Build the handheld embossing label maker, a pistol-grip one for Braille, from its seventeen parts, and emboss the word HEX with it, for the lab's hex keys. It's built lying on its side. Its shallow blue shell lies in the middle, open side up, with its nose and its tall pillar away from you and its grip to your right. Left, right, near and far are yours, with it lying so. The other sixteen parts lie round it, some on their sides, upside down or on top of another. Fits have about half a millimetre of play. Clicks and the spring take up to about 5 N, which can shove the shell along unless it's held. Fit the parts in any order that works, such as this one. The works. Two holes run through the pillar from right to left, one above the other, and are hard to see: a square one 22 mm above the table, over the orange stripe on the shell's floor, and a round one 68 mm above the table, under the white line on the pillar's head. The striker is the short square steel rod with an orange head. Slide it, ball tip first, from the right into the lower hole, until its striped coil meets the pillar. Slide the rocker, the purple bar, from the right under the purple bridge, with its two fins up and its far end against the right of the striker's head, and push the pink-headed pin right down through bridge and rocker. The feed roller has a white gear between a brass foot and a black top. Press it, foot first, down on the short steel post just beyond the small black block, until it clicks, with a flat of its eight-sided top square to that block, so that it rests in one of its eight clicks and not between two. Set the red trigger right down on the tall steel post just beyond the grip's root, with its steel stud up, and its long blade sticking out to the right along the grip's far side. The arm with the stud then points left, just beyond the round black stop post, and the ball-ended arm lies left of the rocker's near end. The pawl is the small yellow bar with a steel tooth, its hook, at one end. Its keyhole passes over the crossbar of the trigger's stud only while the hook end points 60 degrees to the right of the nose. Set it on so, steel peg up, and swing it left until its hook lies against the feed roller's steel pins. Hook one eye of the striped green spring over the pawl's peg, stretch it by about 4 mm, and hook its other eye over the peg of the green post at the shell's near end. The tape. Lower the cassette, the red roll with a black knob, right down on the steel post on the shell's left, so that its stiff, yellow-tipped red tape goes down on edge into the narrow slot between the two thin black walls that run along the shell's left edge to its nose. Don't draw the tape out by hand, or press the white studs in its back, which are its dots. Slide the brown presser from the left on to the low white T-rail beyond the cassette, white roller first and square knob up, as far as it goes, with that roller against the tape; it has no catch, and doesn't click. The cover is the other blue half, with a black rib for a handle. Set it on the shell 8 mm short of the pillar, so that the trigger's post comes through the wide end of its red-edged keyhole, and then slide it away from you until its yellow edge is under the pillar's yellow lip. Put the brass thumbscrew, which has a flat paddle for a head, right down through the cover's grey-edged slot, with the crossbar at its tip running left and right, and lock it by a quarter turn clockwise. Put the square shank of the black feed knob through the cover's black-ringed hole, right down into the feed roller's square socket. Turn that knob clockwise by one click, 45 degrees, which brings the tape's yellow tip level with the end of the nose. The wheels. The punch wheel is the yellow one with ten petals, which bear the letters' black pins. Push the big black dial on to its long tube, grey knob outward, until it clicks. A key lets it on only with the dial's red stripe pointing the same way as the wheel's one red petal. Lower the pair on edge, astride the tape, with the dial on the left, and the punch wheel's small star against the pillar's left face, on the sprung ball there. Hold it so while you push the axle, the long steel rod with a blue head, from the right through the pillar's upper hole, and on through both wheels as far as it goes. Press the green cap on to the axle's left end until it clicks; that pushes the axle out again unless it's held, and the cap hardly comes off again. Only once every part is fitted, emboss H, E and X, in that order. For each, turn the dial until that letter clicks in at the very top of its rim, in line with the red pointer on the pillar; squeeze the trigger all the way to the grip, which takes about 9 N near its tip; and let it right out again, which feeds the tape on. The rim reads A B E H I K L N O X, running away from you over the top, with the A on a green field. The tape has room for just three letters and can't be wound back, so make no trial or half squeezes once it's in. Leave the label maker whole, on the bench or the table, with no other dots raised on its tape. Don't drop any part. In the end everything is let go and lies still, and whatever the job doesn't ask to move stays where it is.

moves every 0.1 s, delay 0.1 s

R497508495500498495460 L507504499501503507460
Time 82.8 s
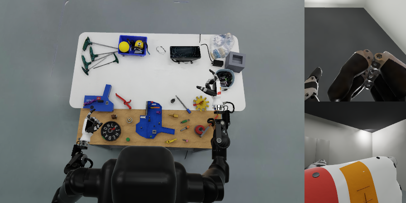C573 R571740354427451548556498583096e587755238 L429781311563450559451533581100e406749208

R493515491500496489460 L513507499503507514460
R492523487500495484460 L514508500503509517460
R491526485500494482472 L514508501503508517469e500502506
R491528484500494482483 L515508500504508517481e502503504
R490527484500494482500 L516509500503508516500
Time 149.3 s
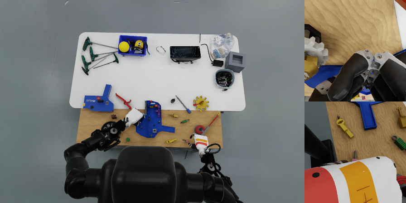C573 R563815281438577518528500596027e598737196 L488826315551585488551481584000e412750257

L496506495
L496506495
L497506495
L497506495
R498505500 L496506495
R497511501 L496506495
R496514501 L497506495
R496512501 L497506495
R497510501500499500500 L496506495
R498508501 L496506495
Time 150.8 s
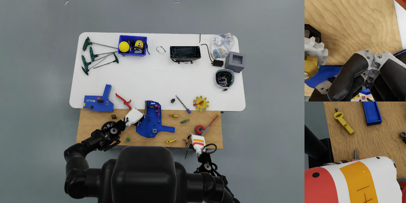C573 R561823282438577517527500596027e595742198 L488826314551585488551481584000e412750257

R499504501 L497506495
L496506495
R500500500500500500470 L496506495
R500500500500500500470 L497506495
R500500500500500500493 L497506495
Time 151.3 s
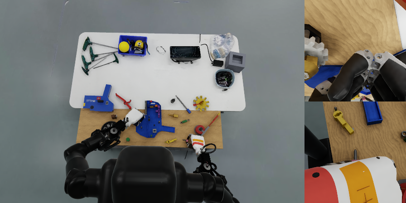C573 R560824282438577517527500596013e594742199 L488826314551585488551481584000e412750257

R500500500500500500493 L496506495
R500500500500500500493 L496506495
L497506495
L497506495
L496506495
L496506495
L497506495
L497506495
L496506495
L496506495
L502499499
L507491502
L500475503
L490461503500500501500
L472468503501499504500
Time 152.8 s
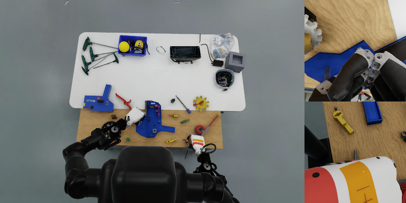C573 R560824282438577517527500596013e594742199 L489819315550585486552483584000e410748258

L465479501501500504500
L461485500500499505500
L474492500500499504500
L474492499500499504500
L469489498499500504500
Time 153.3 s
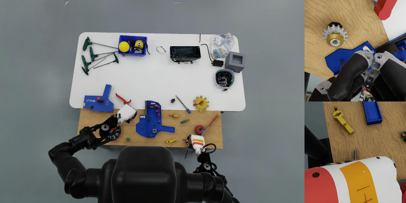C573 R560824282438577517527500596013e594742199 L476809316545588488552485584000e398740256

L462488499500499505500
L473493499500499504500
L474493498499500503500
L469489498499500504500
L461487500500499505500
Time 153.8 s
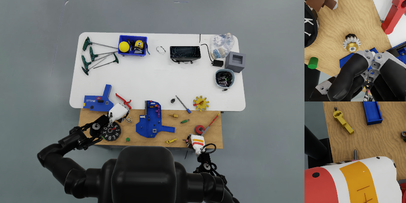C573 R560824282438577517527500596013e594742199 L463803316540591487553488584000e390732253

L474492499500500503500
L474493498500499504500
L470489497500499504500
L463487498500499505500
L474493498499500504500
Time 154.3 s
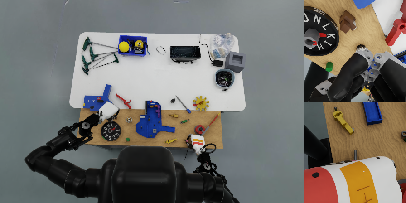C573 R560824282438577517527500596013e594742199 L449797316535593488553491585000e383723250

L474492499500500503500
L469488499500500504500
L462486500500499505500
L475492498499499504500
L474491499500499504500
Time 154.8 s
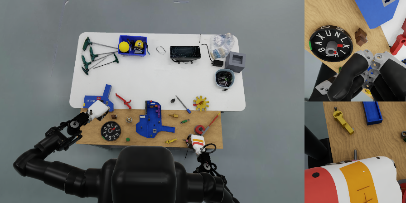C573 R560824282438577517527500596013e594742199 L435792316529595488553494585000e379713246

L470488498500499504500
L463486500500499505500
L474492498500499503500
L475492500500499503500
L475491498499500503500
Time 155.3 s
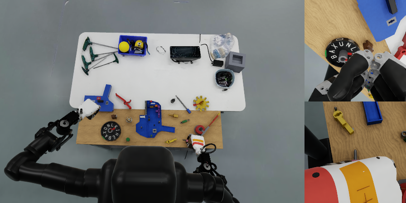C573 R560824282438577517527500596013e594742199 L422787316524596489553497585000e377705242

L473490500500499504500
L481492500
L485494500
L486495500500499502500
L486496500
